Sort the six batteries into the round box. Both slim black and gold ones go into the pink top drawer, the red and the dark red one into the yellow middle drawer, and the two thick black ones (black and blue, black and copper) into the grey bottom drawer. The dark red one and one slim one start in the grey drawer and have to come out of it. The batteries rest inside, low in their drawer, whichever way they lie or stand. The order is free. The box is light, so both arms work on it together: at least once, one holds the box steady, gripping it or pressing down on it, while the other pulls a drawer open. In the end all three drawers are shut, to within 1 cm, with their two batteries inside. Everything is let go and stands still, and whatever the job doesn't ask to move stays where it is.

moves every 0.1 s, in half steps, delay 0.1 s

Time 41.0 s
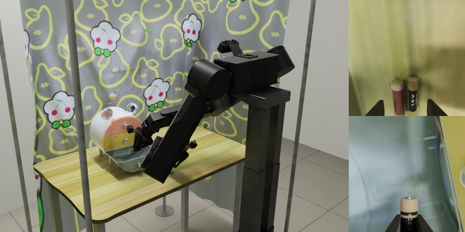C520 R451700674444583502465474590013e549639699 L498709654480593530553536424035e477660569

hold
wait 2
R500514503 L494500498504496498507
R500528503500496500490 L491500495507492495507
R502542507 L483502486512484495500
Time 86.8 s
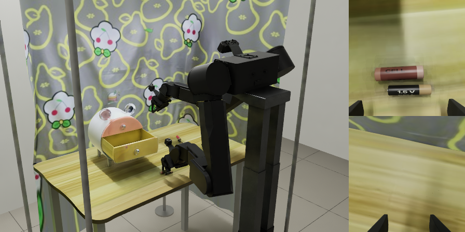C520 R478683754462587532572506569034e566649704 L494712649465579550583501556068e529673550

R613630493476554482500e514562433
R603620480477546484500e513552438
R585600470480536486500e510540448
R564578468485528487500e506530458
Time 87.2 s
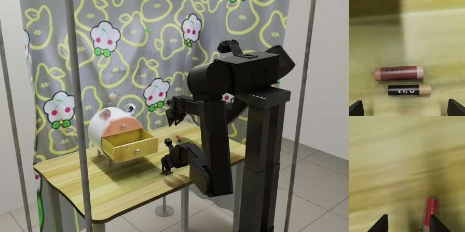C520 R498702756482593533590502543034e569658695 L494712649465579550583501556068e529673550

R536552473490516494500e500518472
R508528475491504498500e497508482
R495516481494500500500
R491512482
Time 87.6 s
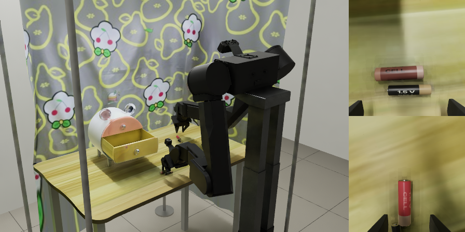C520 R506709755490595531594499533034e570661691 L494712649465579550583501556068e529673550

R493512481
R493512481
R494514482
R494510485
R501508493
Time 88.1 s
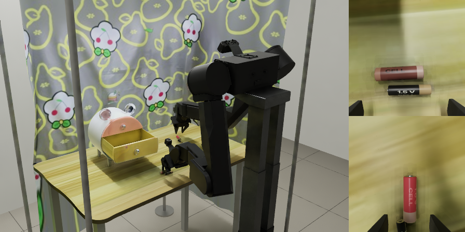C520 R505710753489595529594500533034e570662690 L494712649465579550583501556068e529673550

R501506496
R500504497
R500504497
hold
